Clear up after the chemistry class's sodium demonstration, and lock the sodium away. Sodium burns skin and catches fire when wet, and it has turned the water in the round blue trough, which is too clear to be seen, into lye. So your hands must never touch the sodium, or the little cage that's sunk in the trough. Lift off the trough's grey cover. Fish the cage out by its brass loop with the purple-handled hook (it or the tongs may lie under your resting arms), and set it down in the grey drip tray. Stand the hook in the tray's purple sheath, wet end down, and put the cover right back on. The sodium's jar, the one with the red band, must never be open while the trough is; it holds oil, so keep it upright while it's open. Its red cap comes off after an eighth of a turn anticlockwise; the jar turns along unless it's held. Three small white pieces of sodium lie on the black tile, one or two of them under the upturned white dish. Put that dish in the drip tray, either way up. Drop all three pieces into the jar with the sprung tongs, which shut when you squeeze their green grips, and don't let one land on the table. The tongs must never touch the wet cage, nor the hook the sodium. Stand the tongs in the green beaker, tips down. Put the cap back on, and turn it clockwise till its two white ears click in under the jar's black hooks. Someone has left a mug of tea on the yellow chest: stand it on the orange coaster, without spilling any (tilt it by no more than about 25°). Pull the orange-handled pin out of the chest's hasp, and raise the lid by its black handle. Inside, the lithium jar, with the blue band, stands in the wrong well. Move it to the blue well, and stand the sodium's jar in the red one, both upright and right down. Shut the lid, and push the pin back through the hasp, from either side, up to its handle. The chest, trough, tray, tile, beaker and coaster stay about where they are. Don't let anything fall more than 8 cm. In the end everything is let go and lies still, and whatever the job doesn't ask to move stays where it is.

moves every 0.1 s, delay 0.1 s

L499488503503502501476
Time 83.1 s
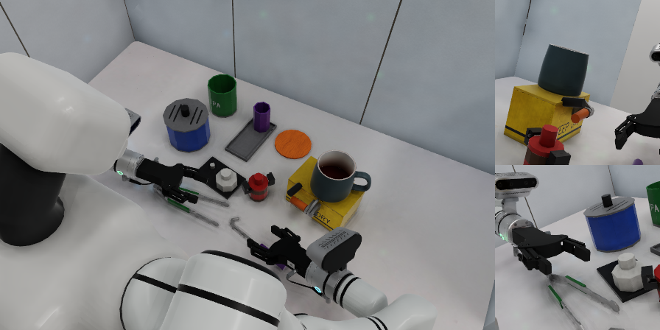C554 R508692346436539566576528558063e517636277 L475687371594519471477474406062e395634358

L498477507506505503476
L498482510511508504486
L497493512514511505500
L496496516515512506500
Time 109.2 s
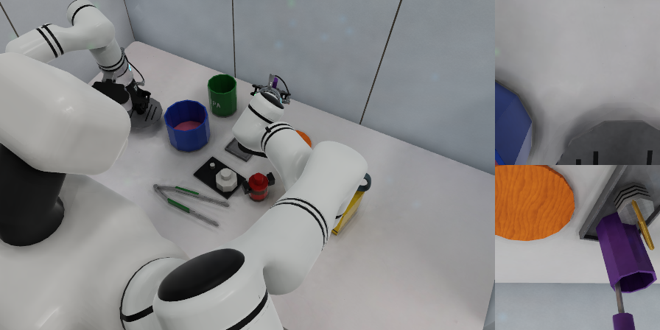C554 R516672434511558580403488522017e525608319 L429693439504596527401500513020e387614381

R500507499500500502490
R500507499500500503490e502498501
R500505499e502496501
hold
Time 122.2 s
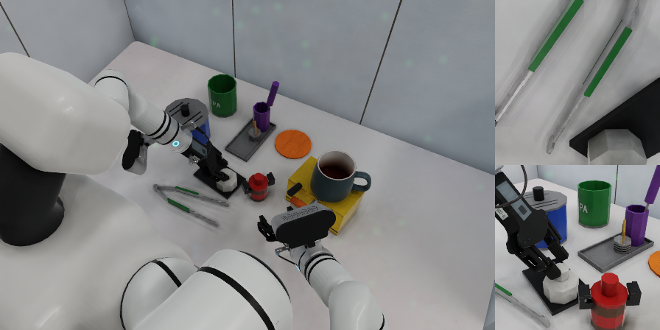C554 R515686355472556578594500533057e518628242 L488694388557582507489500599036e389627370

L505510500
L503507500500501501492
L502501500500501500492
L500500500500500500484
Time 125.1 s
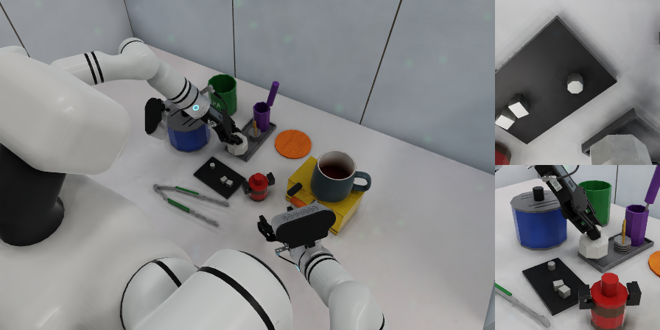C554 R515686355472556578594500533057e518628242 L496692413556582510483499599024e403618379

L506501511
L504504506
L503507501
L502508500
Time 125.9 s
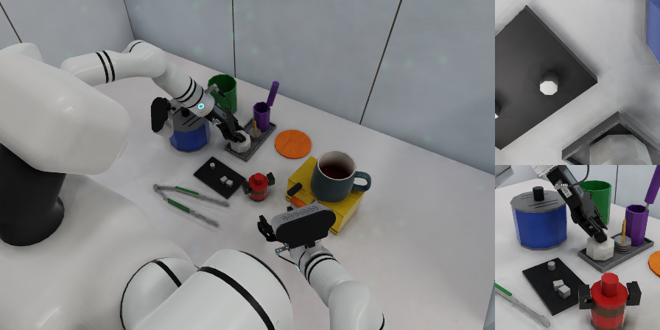C554 R515686355472556578594500533057e518628242 L497696417556582510482500598024e409616378

L502503500
hold
L500500499500499500516
L500500499500499500516
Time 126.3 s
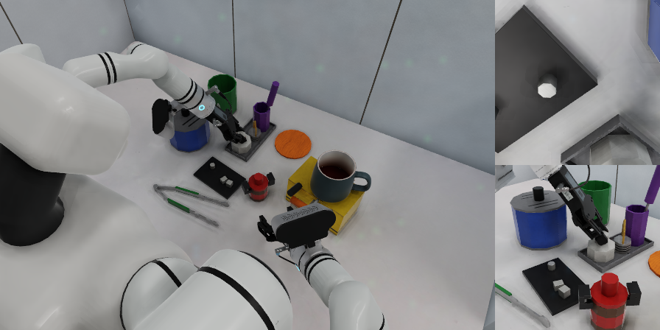C554 R515686355472556578594500533057e518628242 L498697418556582511482500598025e409616378

L500501499500500500511
hold
hold
hold
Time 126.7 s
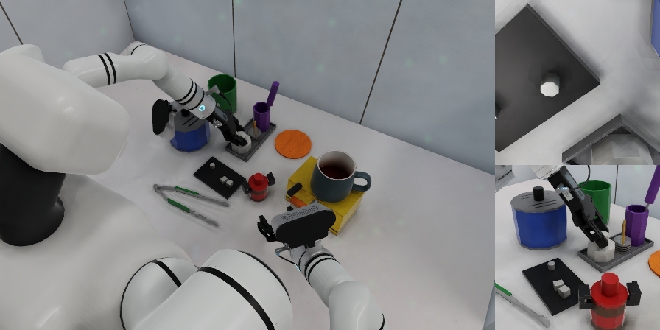C554 R515686355472556578594500533057e518628242 L498697417556582511481500598038e409616378

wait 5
R496506501496503499500 L498487499
R492512501493506497500 L496474497500501500500
R487517503491507495500 L499474488502508503500
R485521504489510495500 L501482477502513505500
R483521510496511496500 L508484470501515505500
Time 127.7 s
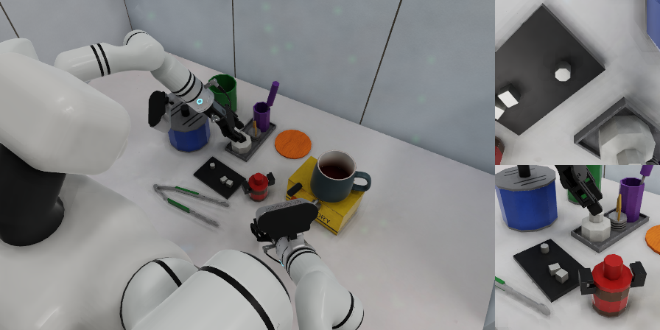C554 R512692355482566573597500523057e512631243 L497689413555583507488499599038e407615380

R484521515503513498500 L509486469501515505500
R490515510503510500500 L507490479501510503500
R495506508506506501500e497498495 L507491479500511503500
R500504509510505501500e515495490 L507490472500514505500
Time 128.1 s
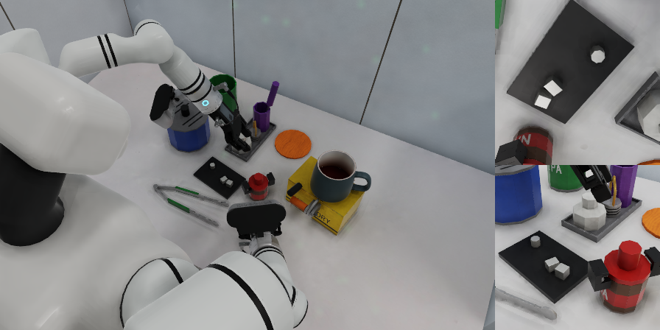C554 R506699360494565576600498509057e496635246 L501684402551586498507498600038e411611382

R502506503507503500500 L507490478500510503500
R503502503506502500500 L507491477501511503500
R501501506508502500500 L507490471501514505500
R502502503506502500500 L508491477500510503500
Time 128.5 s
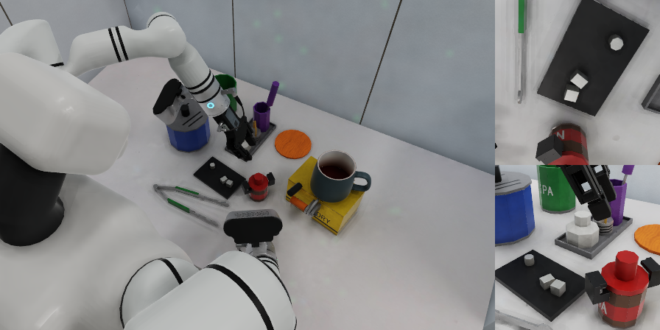C554 R506700363497555583600498504057e502634244 L503681392544589490524498597038e416607382

R503501504507502500500 L506492479501510504500
R502501507510503501500 L506491474501513505500
R505503510511503500500 L507492480500509502500
R506501514512503499500 L502498494
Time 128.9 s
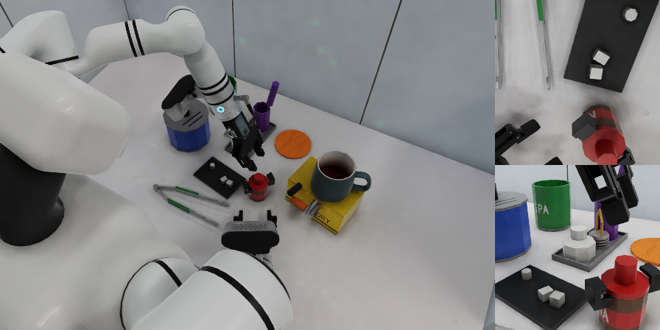C554 R505701365500545589600500500057e511633247 L506677382538591484539499592038e424603381

R504501521509502499500
R500501525506500499500
R498499521504500500500
R498500516
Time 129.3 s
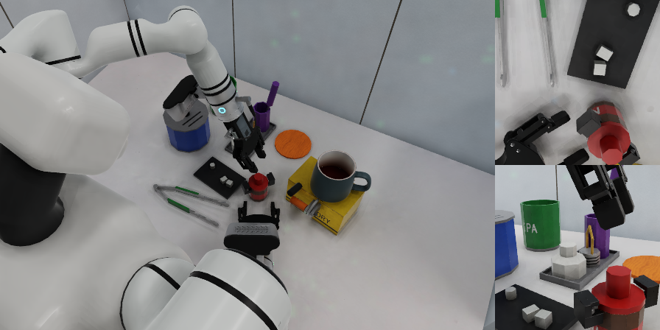C554 R507703372503535594600500497057e515635257 L506677381537591484540500592038e425602380

R499500514
R500500512
R500502509
R500501505
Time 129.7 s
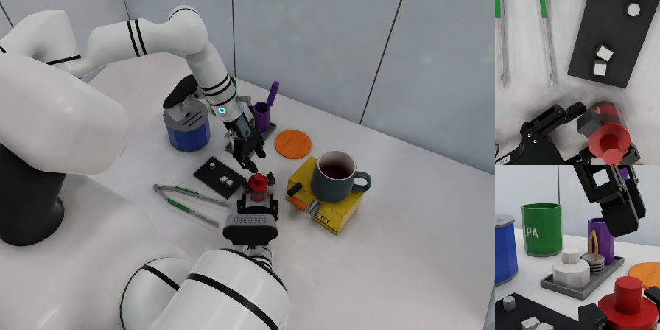C554 R507703377503534594600499497057e514636262 L506677381537591484540500591038e425602380

R500500504
R501500505
R501500506
R500500506
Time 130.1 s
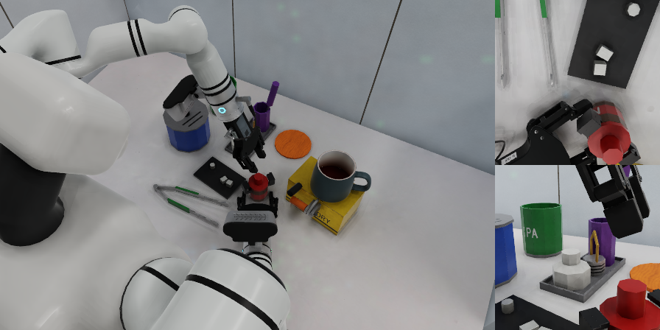C554 R507703379503534594600499498057e514637264 L506677381537591484540500591038e425602380

R500501506e505499509
R500501504e506499507
R502499502
R503500500
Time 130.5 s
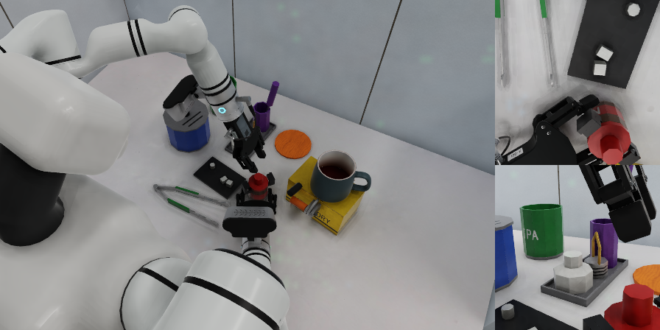C554 R506704381503534594600500497057e515637267 L506677381537591484540500591038e425602380

R501500500500500500460
R501500500500500500460
R501501500500500500460
R501501499500500500460
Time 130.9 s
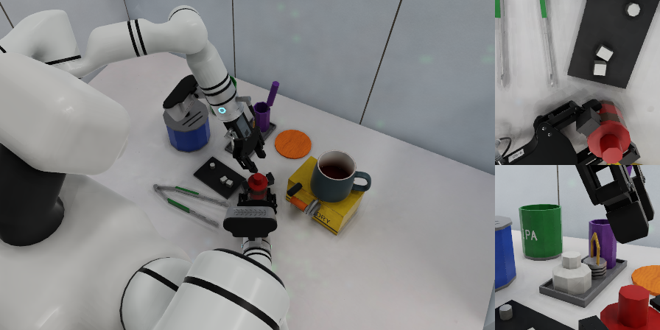C554 R507703381503534594600500497047e515637267 L506677381537591484540500591038e425602380

R500501499500500500460
hold
hold
hold
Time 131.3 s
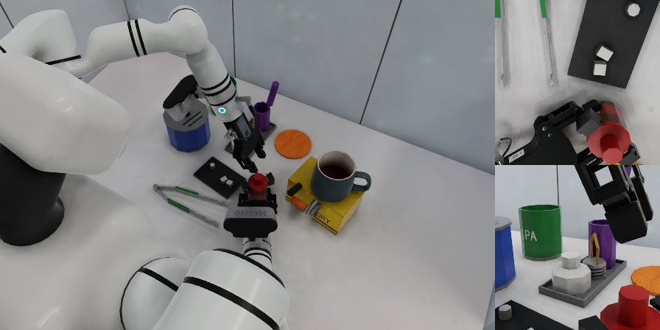C554 R507703381503534594600500497047e516637267 L506677381537591484540500591038e425603380

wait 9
L501514499
L502528498
L502532496
L503528496
L503521497
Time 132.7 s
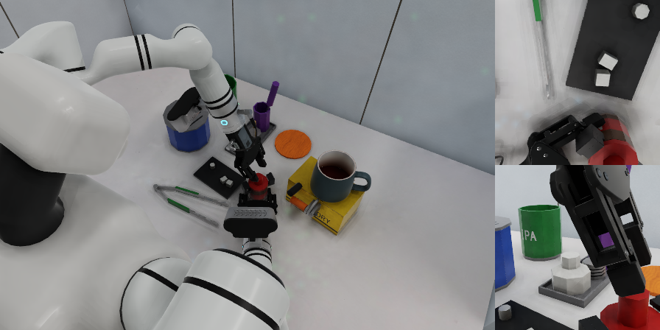C554 R507703381503534594600500497047e516637267 L507687381537591484541499591038e426606378

L502516497
L502508498500499500462
L501502498500499500462
L501500499500500500477
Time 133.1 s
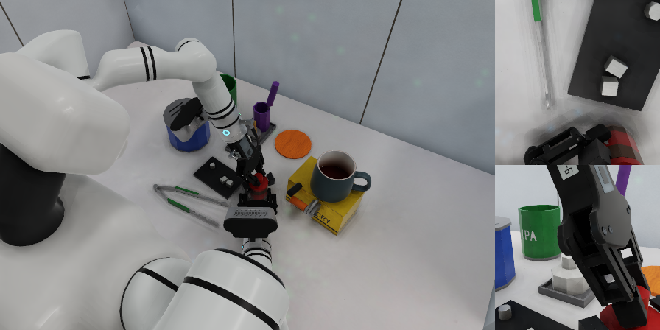C554 R507703381503534594600500497047e516637267 L507692381537592484540500592022e428607375

L501500500500500500482
L501500500500500500482
L501500499500500500482
L501500500500494500490
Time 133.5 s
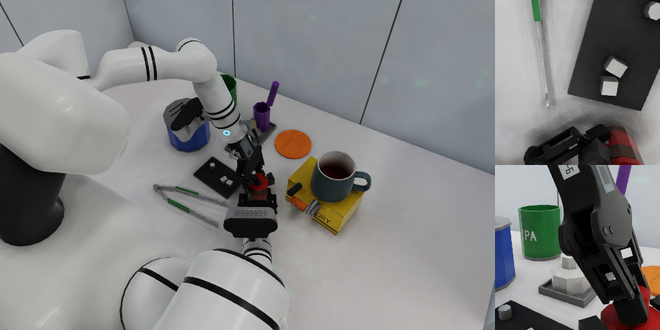C554 R507703381503534594600500497047e516637267 L507692381537592484540500592020e428608375

L501500500500488499490
L501500501500486499490
L501500501500484499490e488504505
L501500501501483499490e490503504
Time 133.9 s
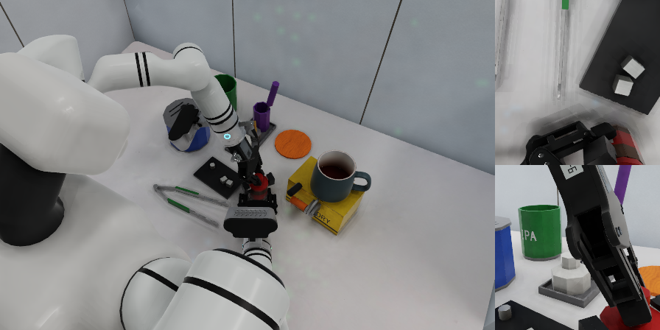C554 R507703381503534594600500497047e516637267 L507692381539592491522500597020e425610376

L501499501500483499490
L501500501500484499490
L501500500501484499490
L501500500501484500490
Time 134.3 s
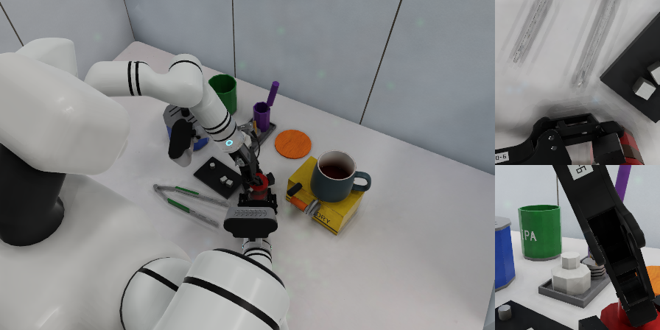C554 R507703381503534594600500497047e516637267 L507692381540592501496500600020e422612376

L501500500501484500490
L501500500501484500490
L501500500501484499490e506497499
L501500500501484499490e507495500
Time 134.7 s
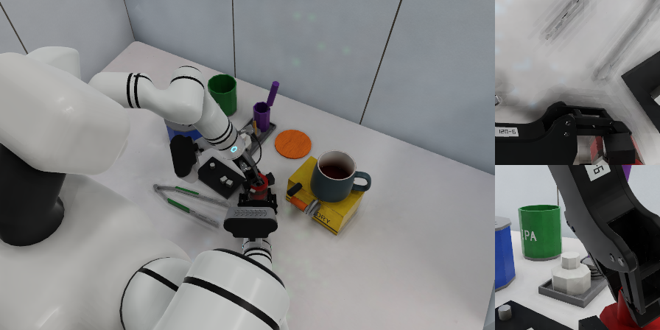C554 R507703381503534594600500497047e516637267 L507692381538592512470500595020e423614374

L501499501500485500490
L501500500500489500490
L501500499501492500490
L501500499501496500490
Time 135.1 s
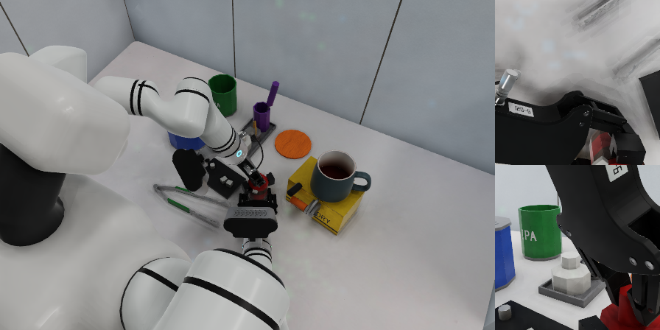C554 R507703381503534594600500497047e516637267 L507692382535591520451500587020e426613373

Le502495502
L501495500e501491506
L501490500
L501481500
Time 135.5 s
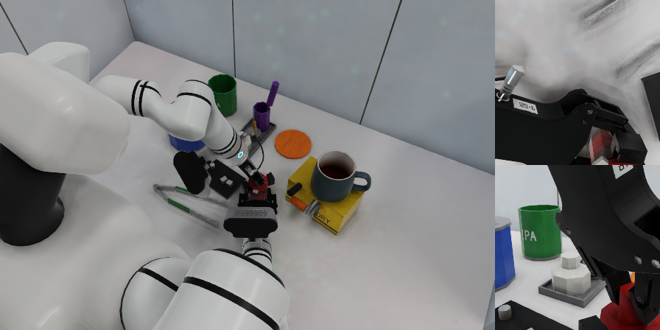C554 R507703381503534594600500497047e516637267 L507691381534591521449499586020e427611373

L501475500
L501484501
L500495501e500493504
Le500495503
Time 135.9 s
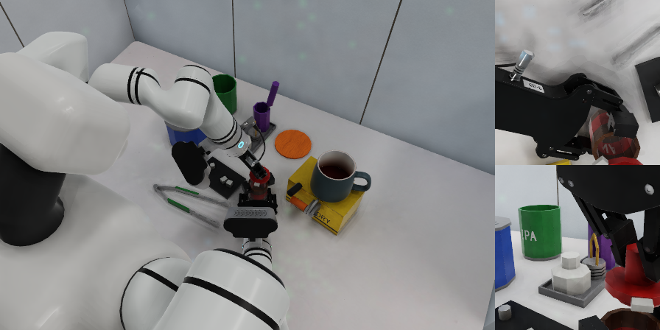C554 R507703381503534594600500497047e516637267 L508684381535591521449499586020e428608375

L501499501
hold
hold
hold
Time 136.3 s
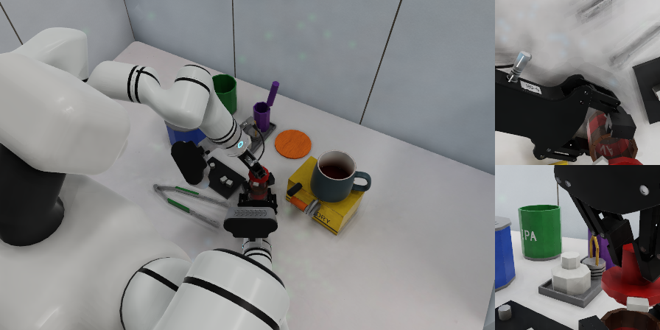C554 R507703381503534594600500497047e516637267 L508684382534591522449499586020e427607376

L486500503499498500490
L472500508499496500490
L473501511500496500490
L472500511501496500490
L468500510500495500490
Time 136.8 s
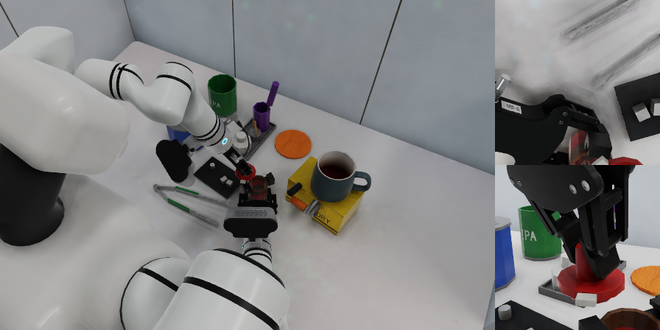C554 R507703381503534594600500497047e516637267 L499684383534591522446500584020e420609379

L463501513500494501490
L477500510500496501490
L478500509500497500490
L471500509500496499490
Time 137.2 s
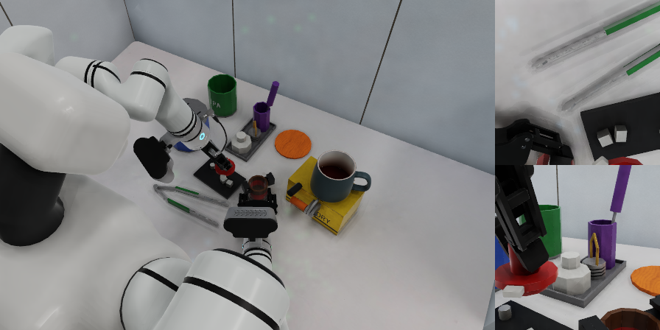C554 R507703381503534594600500497047e516637267 L488684387533591524441500581020e410610382

L463502512500494501490
L477501509501496501490
L478502508501497500490
L471503508500496500490
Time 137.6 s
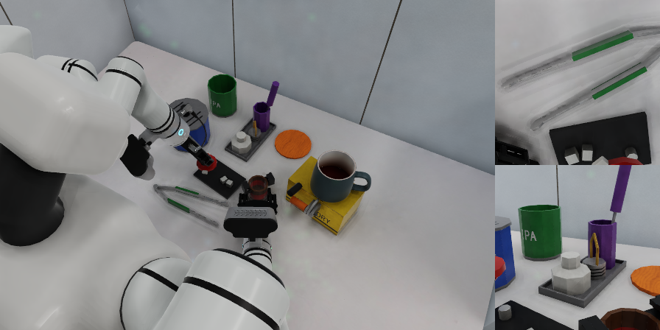C554 R507703381503534594600500497047e516637267 L477684390532591526437500577020e400611384

L462505512500494501490
L477503508500496500490
L478505508500497500490
L473507509500496499490
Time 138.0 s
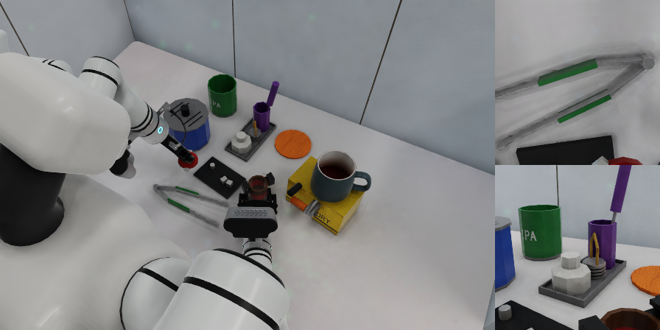C554 R507703381503534594600500497047e516637267 L466685393530591527432500574020e390612383

L463510512500494501490
L478506507500496501490
L479507506500497500490
L473511507500496499490
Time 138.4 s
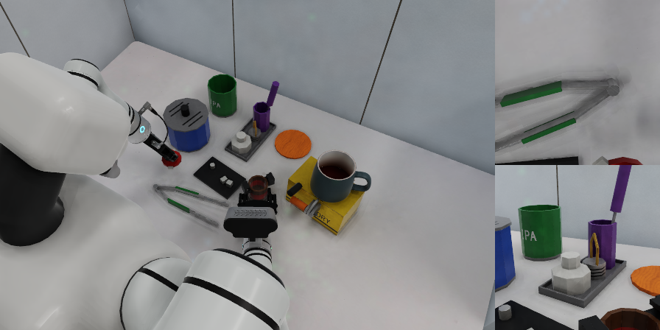C554 R507703381503534594600500497047e516637267 L455688396529591529428501570020e380612381

L464515511500495501490
L479508507500497500490
L483508505500497500490e485503490
L483510505500497500490
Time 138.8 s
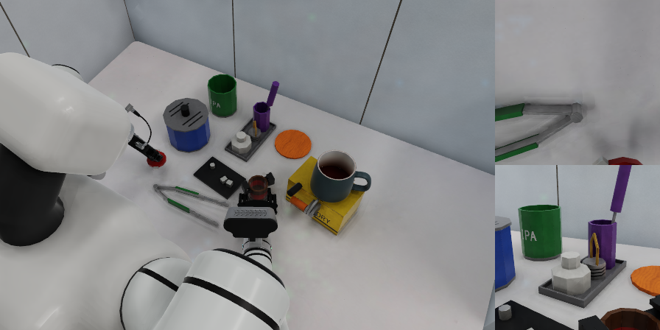C554 R507703381503534594600500497047e516637267 L445693399527591530425501566020e370611378

L480512505499497500490
L484509505500497500490
L488506504
L495507501
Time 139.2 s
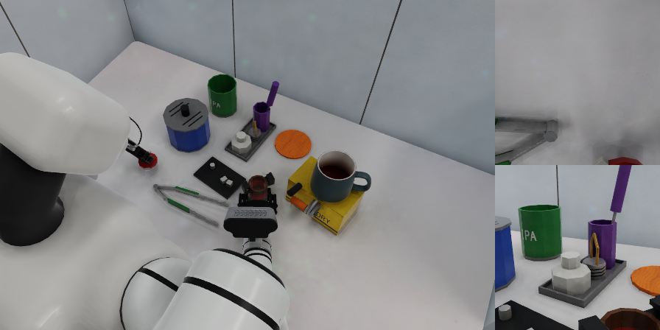C554 R507703381503534594600500497047e516637267 L439696401526591531422501563020e365612374

L497509501
L499509500
L500507500
L500507500
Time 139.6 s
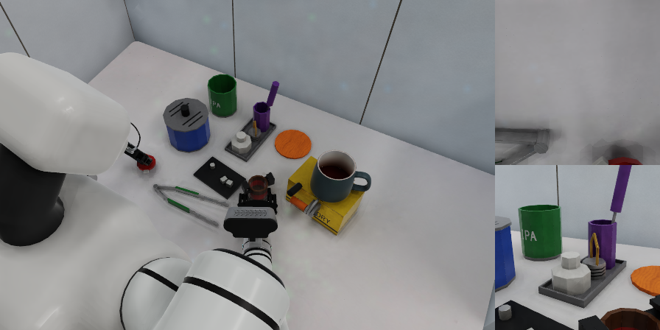C554 R507703381503534594600500497047e516637267 L438699401526591531422501563020e364613373

L500507500
L500507499
L501504499
hold
